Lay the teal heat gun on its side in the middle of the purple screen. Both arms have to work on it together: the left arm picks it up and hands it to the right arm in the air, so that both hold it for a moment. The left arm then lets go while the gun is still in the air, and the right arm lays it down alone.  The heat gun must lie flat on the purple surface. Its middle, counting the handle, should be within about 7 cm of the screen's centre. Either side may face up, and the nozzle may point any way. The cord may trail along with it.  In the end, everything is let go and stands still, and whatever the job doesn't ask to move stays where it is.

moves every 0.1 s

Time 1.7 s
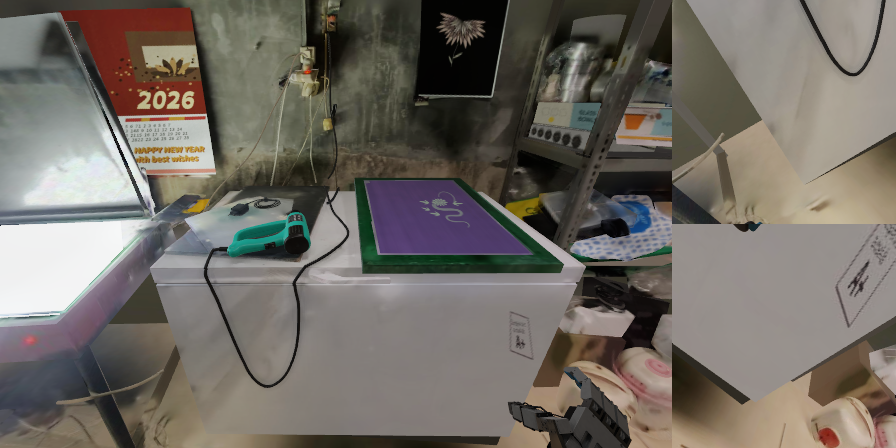C525 R622672358487573567401496486142e619640256 L389695336474538589596507526145e375645250 E500526

R501496501499500500479 L504496502499499499500 B500500502
R502492502498501500478 L509492503497499498500
R502491502 L510490504497499498500
R501492502499500501500 L508492504498499498500
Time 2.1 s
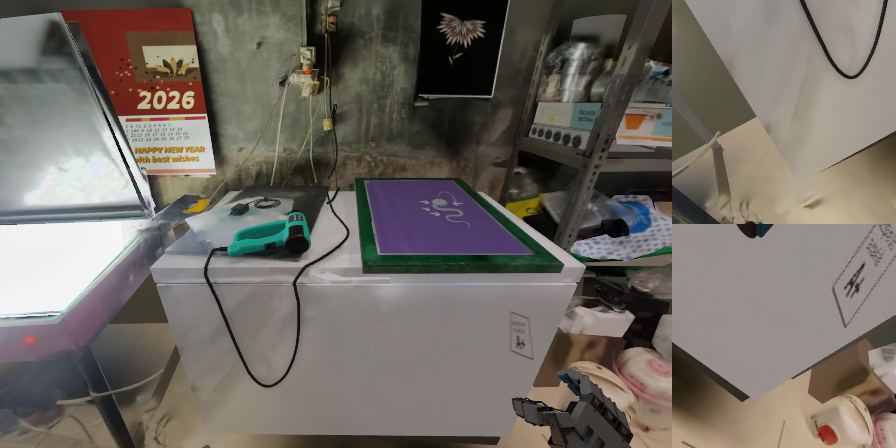C525 R623669358487575565401495487117e621639256 L392692337473542586596506527145e376645252 E500526

R502493502 L508492504498499498500
R502492502499501500500 L510491504498498498500
R502492502498501500500 L510490504498498497500
R502491502 L510490504497499497500
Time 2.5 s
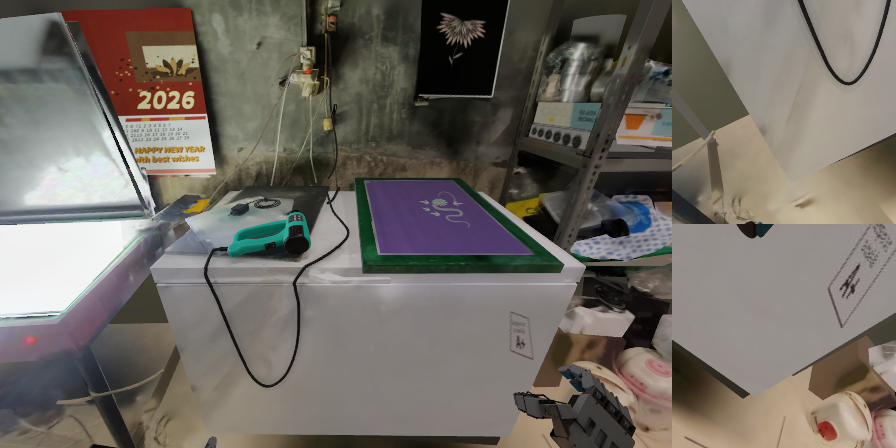C525 R623666359488576564401495487117e623639256 L396688338472547584595503530145e379645255 E500526

R502491502499501501500 L510490505498499498500
R502492502 L510490505498499498500
R501493502499500500500 L508493504498499498500
R502492502498501500500 L508492504498499498500
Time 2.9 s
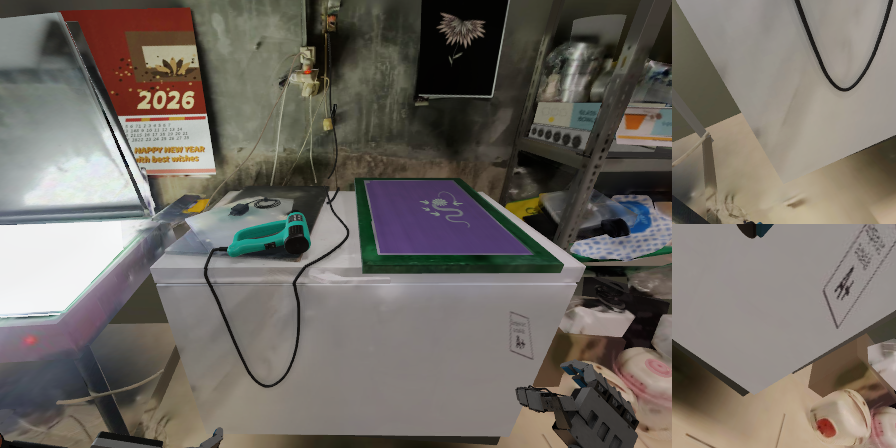C525 R624662360488578562401494489117e625638257 L400685340472551581595502532145e381644258 E500526

R502490502498501501500 L509490503497498498500
R502490502 L510490504498498498500
R502490502498500501500 L510490504498499498500
R502490502 L510490504497499498500
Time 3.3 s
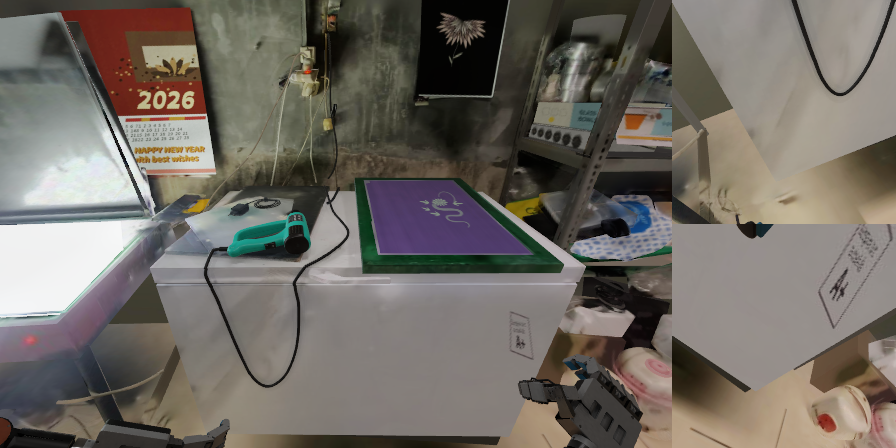C525 R625658361487579559401492489117e628638258 L404681341472556578594500534145e384643261 E500526

R502490502498501500500 L510490504497498497500
R502490502 L510490504498498497500
R502491503499500501500 L508491504498499498500
R502491502498501501500 L508491503498499498500
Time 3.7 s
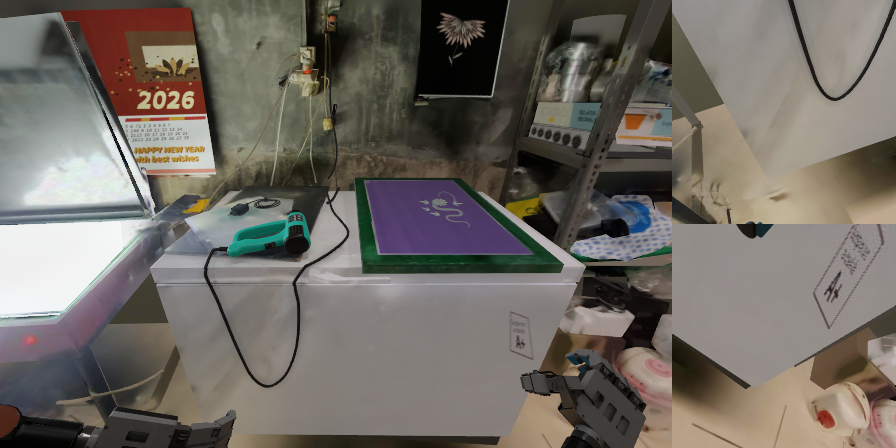C525 R626654361488581557401492491117e629637259 L408677343472560575593498537145e387642264 E500526

R502490502 L510490503498499498500
R501490502498500501500 L510490503497498498500
R502490502 L509490504497498498500
R502489502499500501500 L509490504498499498500
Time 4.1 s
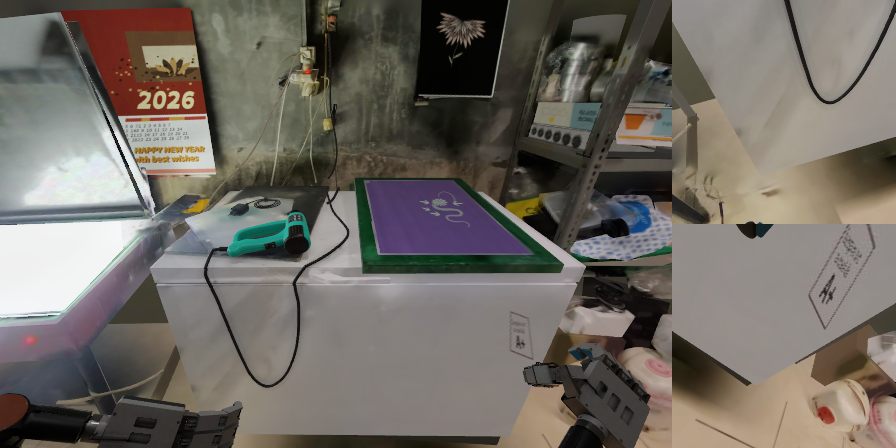C525 R626650362487583555401490492117e630636260 L412673344472564571592497539145e390641268 E500526

R502489502498501501500 L510490503498499498500
R502489502498501501500 L510490503497498498500
R501491502498500500500 L509491503498498499500
R502491502498500500500 L509491503498499499500
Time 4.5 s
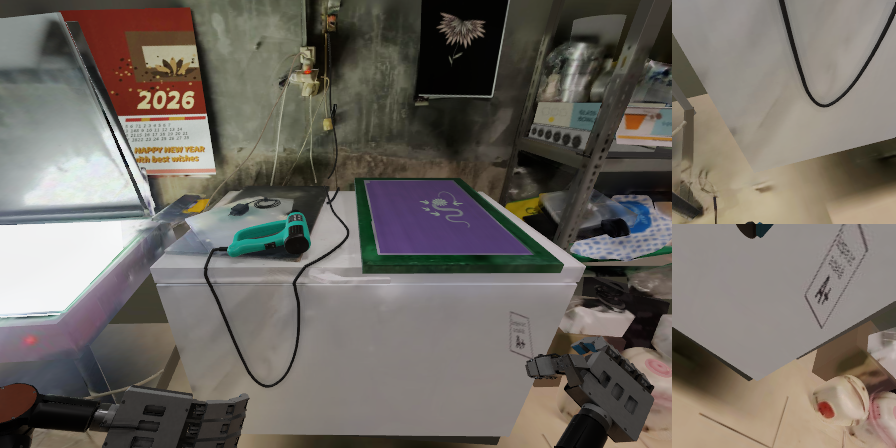C525 R627646363487585551401490493117e631635262 L416669345471568568591497542145e393640270 E500526

R502490502 L509490503498499498500e501497506
R502489502498500501500 L509489504498498498500e501497505
R502490501 L509490503497498498500
R501489502499501501500 L509489503498499498500
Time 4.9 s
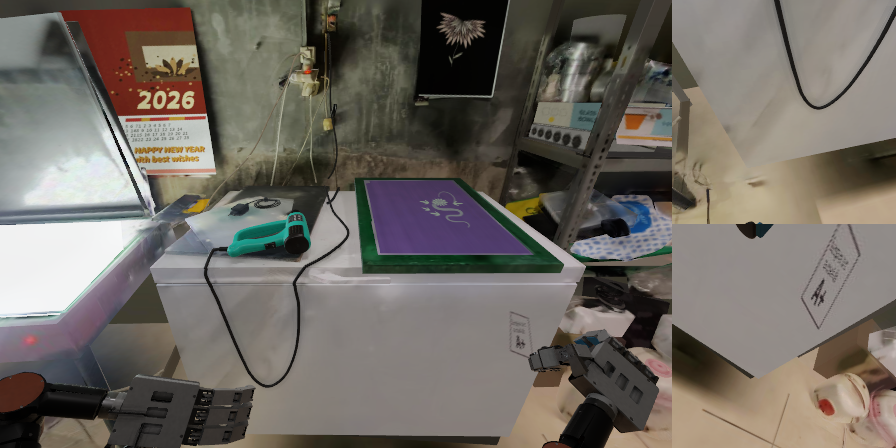C525 R628642363487586549401489493117e632634264 L420665346471572564589496545145e395638273 E500526

R502490502498501501500 L509489503498499498500
R501489502498500501500 L510490503498498498500
R501490501 L509491503498498499500
R502490501498500501500 L508490502498499499500
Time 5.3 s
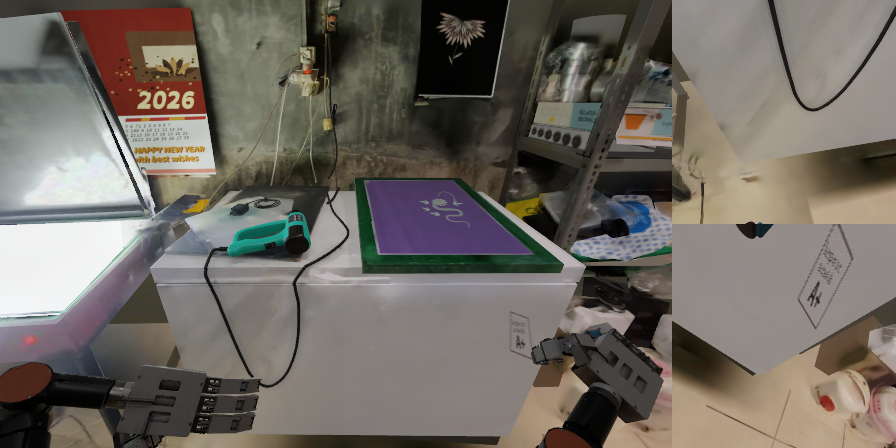C525 R628638364486588546401487494117e632633266 L424661347471575560588496547145e398637275 E500526

R502490502 L509489502498498498500
R501489502499500501500 L509490503497498498500
R502490501498500501500 L509490503498498498500e499497505
R502489502498500500500 L510489503498498498500e498498503
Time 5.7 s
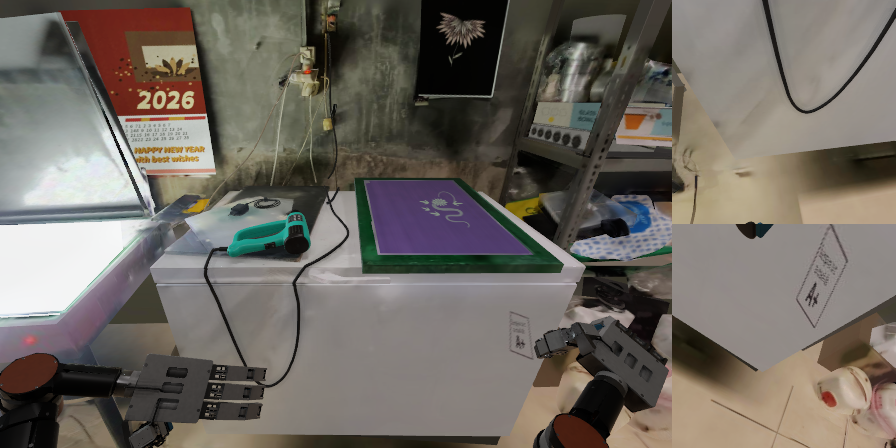C525 R629633364485589543401486495117e633632268 L428656348472578556586495550145e400635277 E500526

R501489502498500500500 L509490502498499499500
R501489502498500501500 L509489503498499498500
R501491502 L508490502498498498500
R501491501499500501500 L508490502498498499500
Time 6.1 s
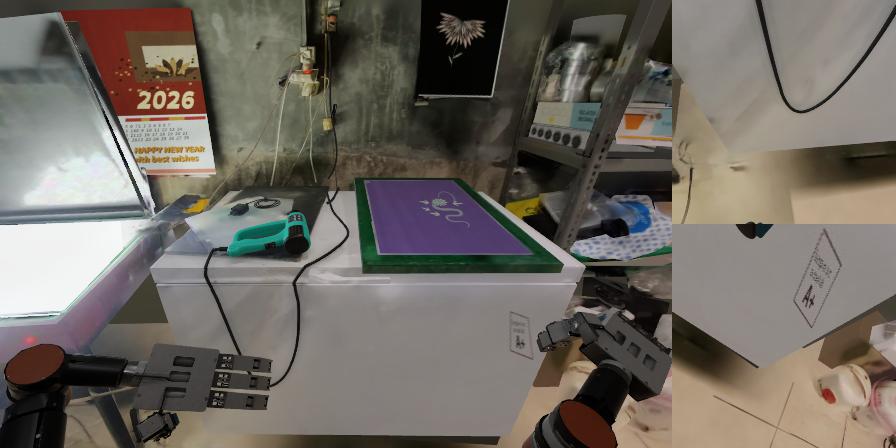C525 R630629365485590540401485495117e633631271 L432652348472581552585495553145e401633279 E500526

R501490501498500501500 L509490502498498499500e498497504
R501489502498500501500 L509489502498498498500e496498503
R501489502498500501500 L508490502498499498500
R501489502498500501500 L509489503498498499500
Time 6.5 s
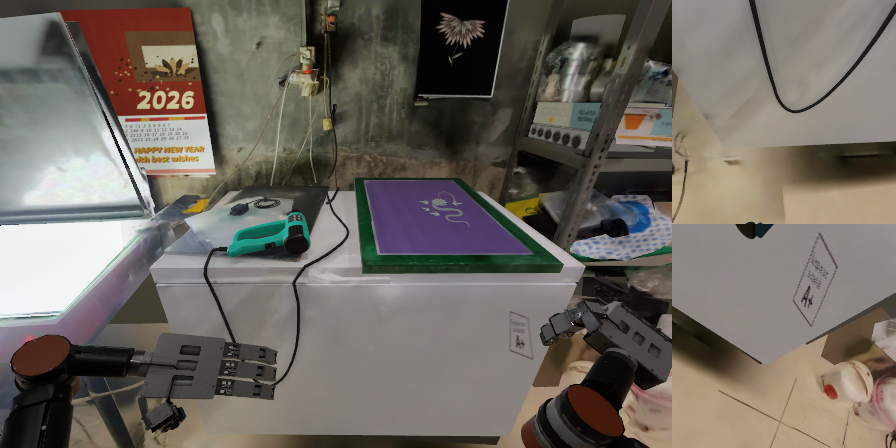C525 R630625365483591537401484496117e632629275 L436648349472583548583495556145e402632281 E500526

R501489502 L509489502498498499500
R501489501498500501500 L509489502498498498500e498497504
R501491501 L508491502498498498500e495498503
R501490502499500501500 L507491502498499499500
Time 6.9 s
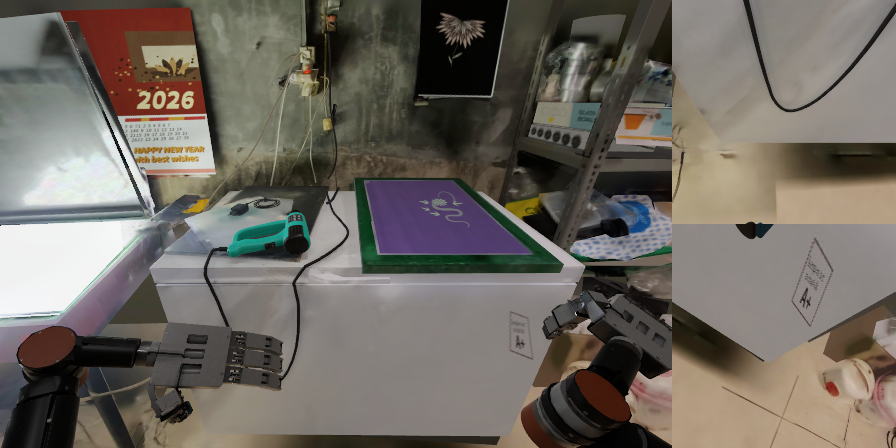C525 R631621366483592534402483496117e632627278 L439643350473586544581496559145e402631283 E500526

R501489501498500501500 L508489502498498499500
R501489502498500501500 L509489502498498498500
R501489502 L509489502498498498500e496498503
R501489502498499501500 L509489502498497499500e493499503
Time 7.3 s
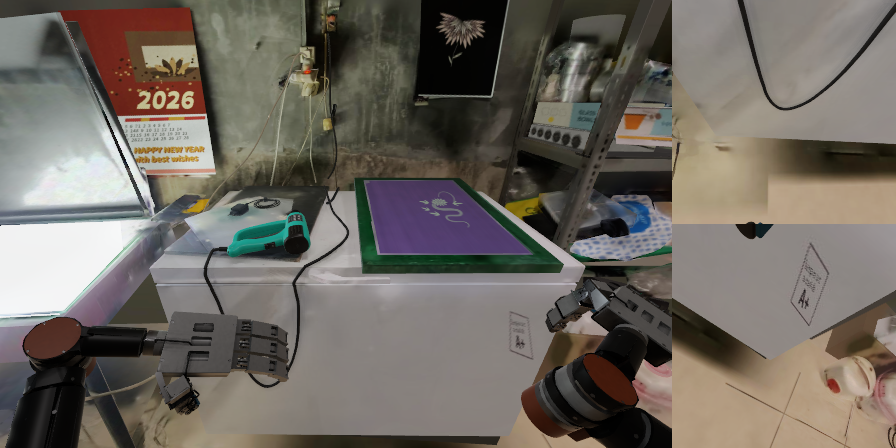C525 R631616366481593531402482497117e632624282 L443639351474588539578496562145e403629285 E500526

R501489502 L508490501498498499500
R500488501499500501500 L508489502499498499500
R500491501498500501500 L508490502499498499500
R500491502 L508490501498498498500e496498504
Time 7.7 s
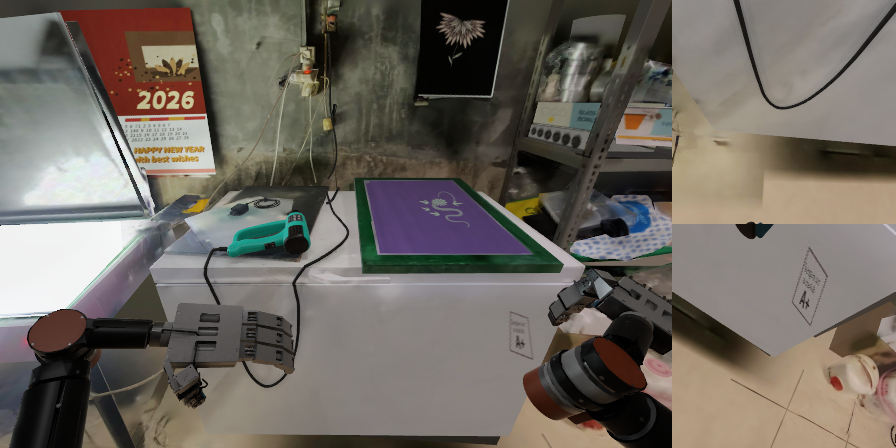C525 R632612367480594528402480497117e631621285 L447634351474590536576496565145e404627286 E500526

R501489502498500501500 L508489501498498498500e493498504
R501489501 L508490502499498499500
R500489502499499501500 L509489502498498499500
R500489502498499501500 L509489501498498498500
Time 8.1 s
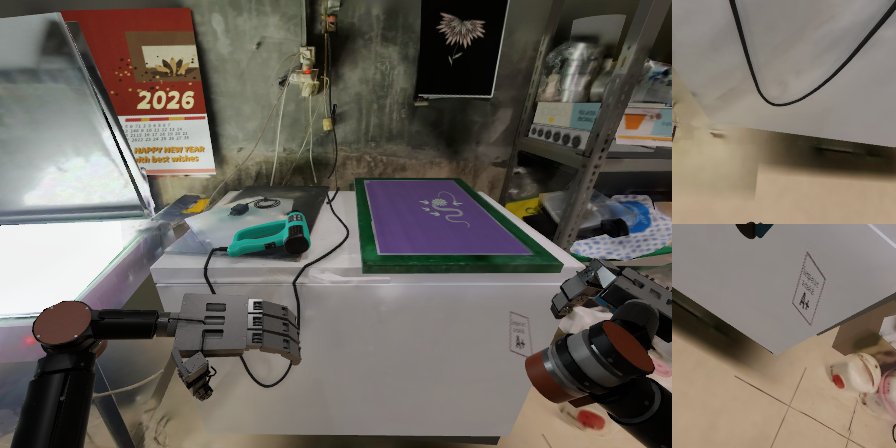C525 R632608367479594525402479496117e631618289 L450630352475592532574497568145e404626288 E500526

R501489501498500501500 L508489502499497498500e495497504
R501489501498499501500 L508489502498497499500e492497505
R500490502 L507491501499498499500
R500490502498500501500 L507490501499498499500
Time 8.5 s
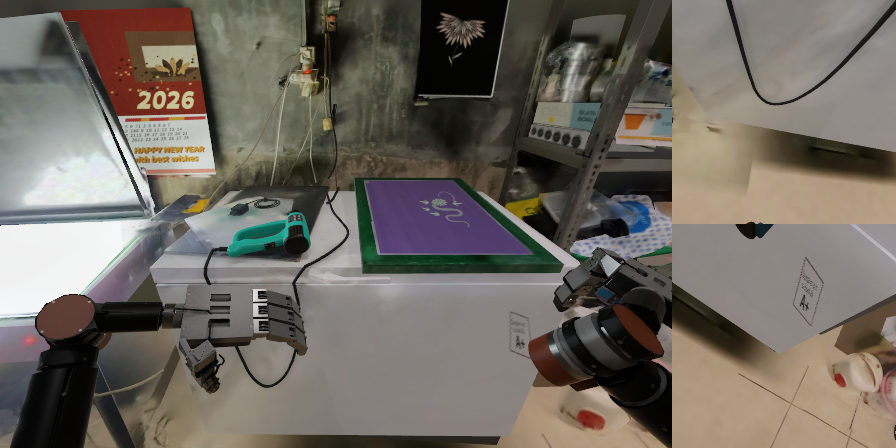C525 R632604368477595522403478496117e630615292 L454625352476593528571497571145e403625289 E500526

R500490501 L508489501498498499500
R500489502499499501500e493495506 L509488502499497498500e495496505
R500490502498499501500e492495507 L509489502499497498500e492497505
R499489502498499502500 L507490501499498499500
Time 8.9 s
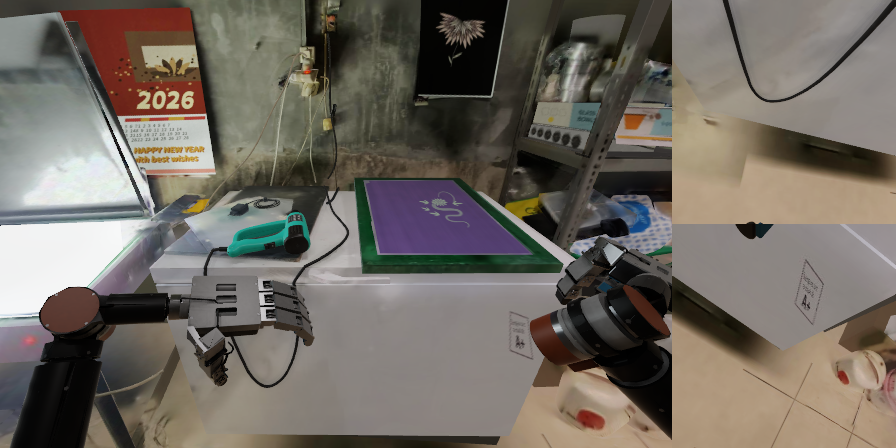C525 R632599368476595518403476496117e628611295 L457621353477594524567497574145e403623291 E500526

R500489501 L508489501498497498500
R500489501498499501500 L509489502498497498500
R500491502 L507490502e493495506
R500490502499500501500 L507489501499498499500e490496506
